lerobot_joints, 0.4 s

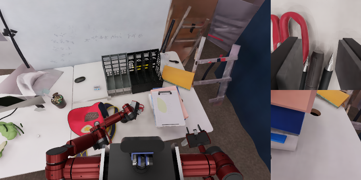R joints 52 -91 78 116 -51 -14 -153, 291 -438 161, 94 0 -35, 11 -95 30, 78. L joints -124 -119 147 -43 -13 60 49, 489 -14 48, 24 -35 -90, -90 26 -34, 26. Camera -82 33 1311, 54 -2 -84, -3 -100 1
{"right_j1.pos": 52.1, "right_j2.pos": -91.3, "right_j3.pos": 78.5, "right_j4.pos": 116.2, "right_j5.pos": -50.8, "right_j6.pos": -13.6, "right_j7.pos": -153.3, "right_grip.pos": 99, "left_j1.pos": -124.4, "left_j2.pos": -119.2, "left_j3.pos": 147.3, "left_j4.pos": -43.0, "left_j5.pos": -13.2, "left_j6.pos": 59.6, "left_j7.pos": 48.9, "left_grip.pos": 33}

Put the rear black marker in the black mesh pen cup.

{"right_j1.pos": 52.1, "right_j2.pos": -91.3, "right_j3.pos": 78.5, "right_j4.pos": 116.2, "right_j5.pos": -50.8, "right_j6.pos": -13.6, "right_j7.pos": -153.3, "right_grip.pos": 99, "left_j1.pos": -127.8, "left_j2.pos": -126.0, "left_j3.pos": 146.1, "left_j4.pos": -24.9, "left_j5.pos": -12.9, "left_j6.pos": 48.9, "left_j7.pos": 48.3, "left_grip.pos": 33}
